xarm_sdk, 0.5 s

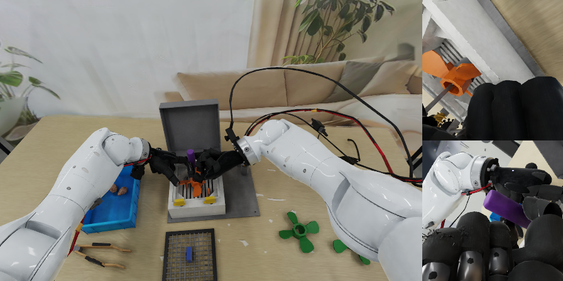R 504 64 173, 51 77 -37, 83 -56 -3, 17, tips -9 -118 221, -9 -153 193, -1 -115 125, 6 -114 112, 16 -123 108. L 503 128 77, -57 -54 -62, 81 -30 -50, 78, tips -42 95 208, -20 195 203, 0 121 121, 2 119 99, 18 123 95. Camera 87 -23 721, 68 5 -74, 1 -100 -5
right.set_servo_cartesian([504.1, 63.7, 173.0, -174.8, -67.9, 51.0])
right.set_gripper_position(156)
right.move_thumb(-9.1, -118.1, 220.5)
right.move_index(-9.2, -153.1, 192.7)
right.move_middle(-1.3, -115.2, 124.8)
right.move_ring(6.1, -114.2, 111.6)
right.move_little(15.5, -123.2, 108.5)
left.set_servo_cartesian([503.5, 127.9, 76.9, -140.9, 37.5, 96.3])
left.set_gripper_position(674)
left.move_thumb(-41.8, 95.3, 207.6)
left.move_index(-19.9, 194.6, 202.8)
left.move_middle(-0.2, 121.4, 120.8)
left.move_ring(1.9, 118.6, 98.9)
left.move_little(18.5, 122.6, 95.4)

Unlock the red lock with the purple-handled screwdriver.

right.set_servo_cartesian([504.7, 63.3, 173.1, -174.7, -67.9, 50.8])
right.set_gripper_position(0)
right.move_thumb(-9.6, -118.2, 220.5)
right.move_index(-9.3, -153.2, 192.8)
right.move_ring(6.1, -114.2, 111.5)
left.set_servo_cartesian([506.5, 122.5, 76.5, -141.0, 37.5, 96.3])
left.set_gripper_position(691)
left.move_index(-19.2, 193.8, 202.8)
